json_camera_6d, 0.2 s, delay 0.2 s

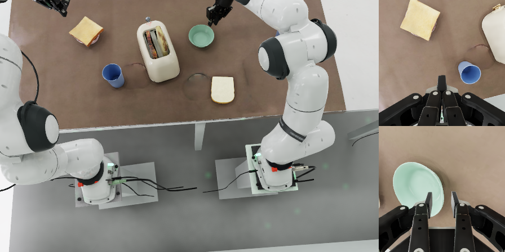R 110 -480 1251, -31 47 83, 80 -34 49, 32. L -448 -404 960, 8 20 98, 98 16 -12, 1. Camera 1145, -1 -27 -96
{"right": {"position": [0.110, -0.480, 1.251], "rotation": [-0.511, -0.815, 0.274, 0.803, -0.339, 0.489], "gripper": 0.032}, "left": {"position": [-0.448, -0.404, 0.960], "rotation": [0.182, -0.966, 0.185, 0.980, 0.162, -0.117], "gripper": 0.001}}

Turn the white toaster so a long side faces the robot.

{"right": {"position": [0.084, -0.478, 1.230], "rotation": [-0.300, -0.891, 0.340, 0.897, -0.143, 0.417], "gripper": 0.000}, "left": {"position": [-0.392, -0.369, 0.981], "rotation": [0.398, -0.914, 0.079, 0.901, 0.373, -0.223], "gripper": 0.000}}
